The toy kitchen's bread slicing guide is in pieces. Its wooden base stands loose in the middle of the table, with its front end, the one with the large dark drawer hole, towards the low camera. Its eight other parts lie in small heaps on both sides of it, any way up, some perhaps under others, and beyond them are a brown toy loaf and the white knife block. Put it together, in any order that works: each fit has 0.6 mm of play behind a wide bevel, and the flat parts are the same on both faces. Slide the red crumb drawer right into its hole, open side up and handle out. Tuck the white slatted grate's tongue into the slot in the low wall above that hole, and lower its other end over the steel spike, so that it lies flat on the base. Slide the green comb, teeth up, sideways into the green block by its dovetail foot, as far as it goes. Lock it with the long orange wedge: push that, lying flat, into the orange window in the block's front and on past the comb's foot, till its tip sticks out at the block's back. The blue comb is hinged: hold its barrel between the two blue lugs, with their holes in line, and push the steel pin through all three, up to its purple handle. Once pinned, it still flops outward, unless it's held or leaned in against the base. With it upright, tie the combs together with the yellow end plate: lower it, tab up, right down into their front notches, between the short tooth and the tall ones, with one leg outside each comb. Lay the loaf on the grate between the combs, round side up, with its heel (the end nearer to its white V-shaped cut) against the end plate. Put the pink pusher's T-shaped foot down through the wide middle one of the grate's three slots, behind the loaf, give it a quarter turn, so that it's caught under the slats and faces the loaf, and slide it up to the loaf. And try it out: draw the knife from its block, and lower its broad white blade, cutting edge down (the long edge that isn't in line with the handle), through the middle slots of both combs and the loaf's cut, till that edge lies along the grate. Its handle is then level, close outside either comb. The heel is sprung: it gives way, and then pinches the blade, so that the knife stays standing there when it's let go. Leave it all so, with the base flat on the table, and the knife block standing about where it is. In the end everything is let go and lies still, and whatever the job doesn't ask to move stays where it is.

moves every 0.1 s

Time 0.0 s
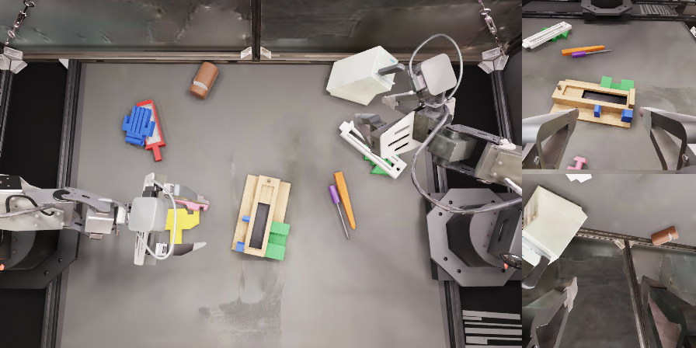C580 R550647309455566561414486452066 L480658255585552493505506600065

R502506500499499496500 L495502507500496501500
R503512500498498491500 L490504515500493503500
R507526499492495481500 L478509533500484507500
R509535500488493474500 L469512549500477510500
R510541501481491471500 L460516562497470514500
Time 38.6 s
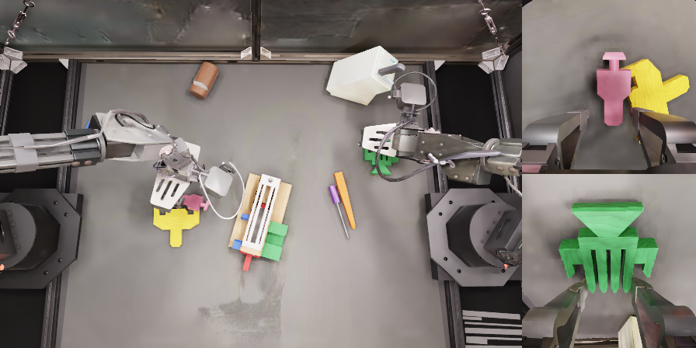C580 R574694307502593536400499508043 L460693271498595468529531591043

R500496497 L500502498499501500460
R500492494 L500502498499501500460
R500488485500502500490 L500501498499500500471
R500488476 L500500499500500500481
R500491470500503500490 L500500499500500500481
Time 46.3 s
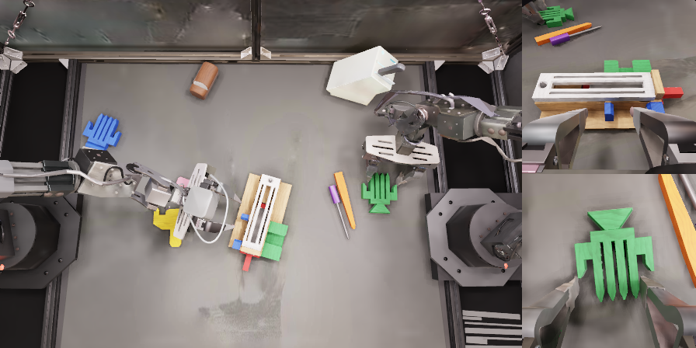C580 R574695281494594465401500515063 L492680261579557477528500596045

R500500501500498501500 L503505499
R500500501500496501500 L505510498
R501500502500494500500 L509515497
R501500503500492500500 L510519495
R500500502500493500500 L510517493
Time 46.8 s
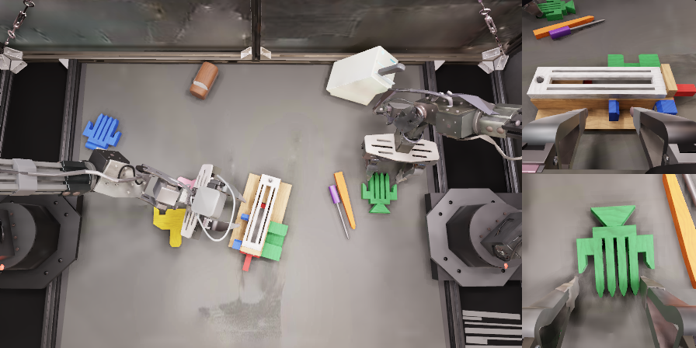C580 R573694283496594466400499509063 L495686261579557478527500596045

R498501501500494500500 L508514493
R497501499499496500500 L505509494
R496501499 L504506494
R497502497 L503502495
R497502497 L501500494
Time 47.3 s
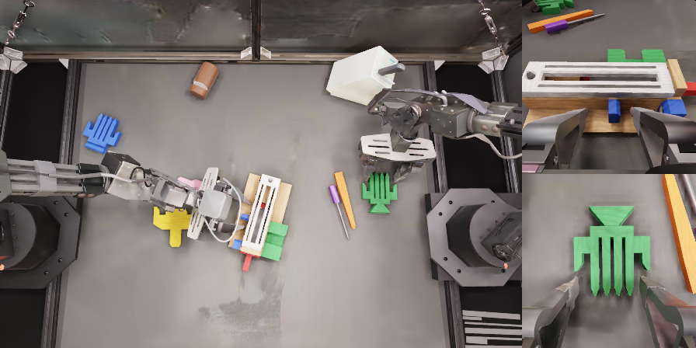C580 R572694283497594465400499505063 L497690261579557478526500596045

R498501497 L501499495
R498501498 L501499495
R499501499 L500500495
L500500495
L500499496
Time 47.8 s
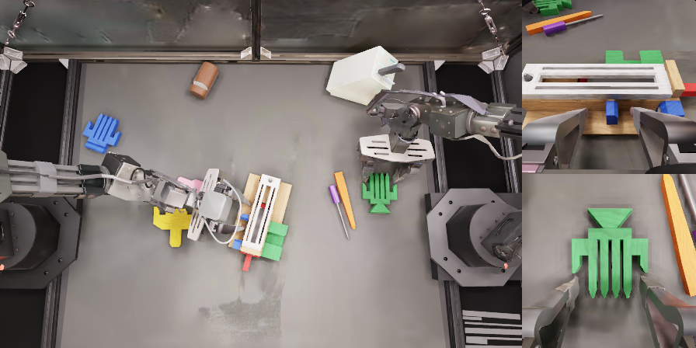C580 R572694282497594465400499504063 L497690260579557478527500596045

L500499497
hold
hold
hold
hold
R500500500500500500460
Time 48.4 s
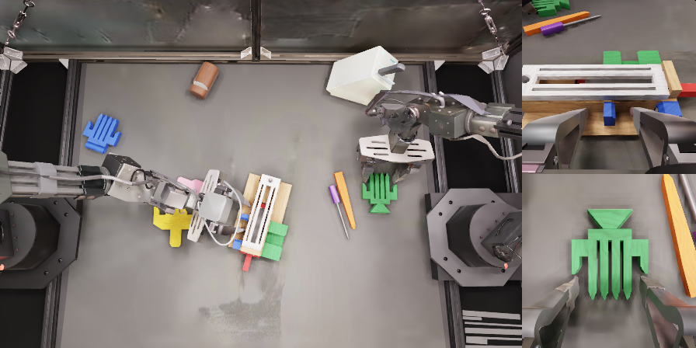C580 R572694282497593464400499504056 L497690259579557477528500596045

R500500500501500500460
R500500500500500500460
R500500500500500500460
R500500500500500500460
R500500500500500500460
